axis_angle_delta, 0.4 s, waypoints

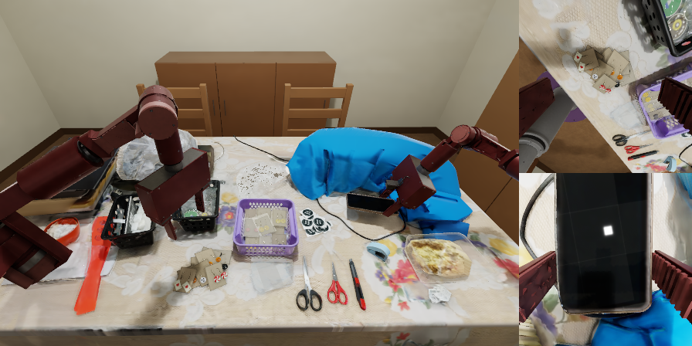R 696 -431 64, 9 35 -93, 97 -24 0, 76. L 509 174 196, -1 1 -100, 87 -48 -1, 92. Base. Camera 96 0 650, 80 -1 -60, -1 -100 0

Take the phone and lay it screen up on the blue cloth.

right position: 0.2 -0.5 -3.4; rotation: -0.05 0.98 -0.18 0.5; gripper: 3.5
left position: 0.0 0.0 -0.1; rotation: -0.89 0.14 0.44 0.1
base: 0.0 0.0 0.0
